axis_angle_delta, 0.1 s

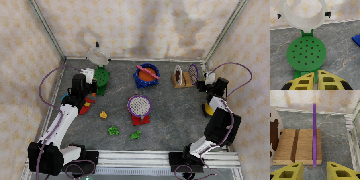R 461 -432 143, 87 9 -49, 12 -99 1, 24. L 394 244 227, 84 -12 -53, -15 -99 -1, 0. Camera -108 11 995, 50 -1 -87, 1 -100 2

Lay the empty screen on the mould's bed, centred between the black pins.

right position: 2.6 0.3 -2.0; rotation: 0.70 0.68 -0.23 0.7; gripper: 2.4
